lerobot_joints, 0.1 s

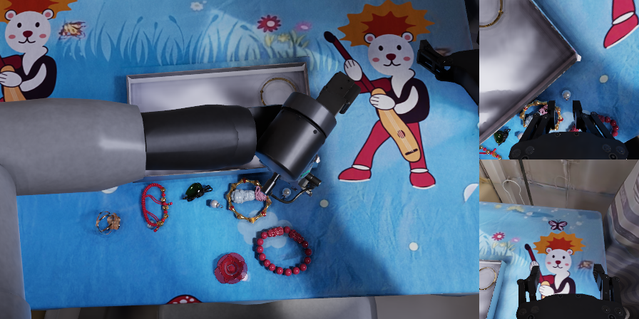R joints -5 20 -1 -124 26 60 -10, 476 -239 213, 82 8 -56, 12 -99 3, 72. L joints -72 15 104 -92 -136 41 60, 336 -22 58, 8 -6 -100, -62 -78 0, 22. Camera 115 59 906, 29 -1 -96, -3 -100 0
{"right_j1.pos": -5.3, "right_j2.pos": 19.6, "right_j3.pos": -0.9, "right_j4.pos": -124.4, "right_j5.pos": 25.8, "right_j6.pos": 60.5, "right_j7.pos": -9.7, "right_grip.pos": 100, "left_j1.pos": -72.1, "left_j2.pos": 15.0, "left_j3.pos": 104.2, "left_j4.pos": -91.9, "left_j5.pos": -135.9, "left_j6.pos": 40.9, "left_j7.pos": 59.6, "left_grip.pos": 31}

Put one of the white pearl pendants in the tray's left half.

{"right_j1.pos": -5.3, "right_j2.pos": 19.6, "right_j3.pos": -0.9, "right_j4.pos": -124.4, "right_j5.pos": 25.8, "right_j6.pos": 60.5, "right_j7.pos": -9.7, "right_grip.pos": 100, "left_j1.pos": -71.4, "left_j2.pos": 15.8, "left_j3.pos": 104.3, "left_j4.pos": -93.8, "left_j5.pos": -135.9, "left_j6.pos": 38.8, "left_j7.pos": 60.5, "left_grip.pos": 31}
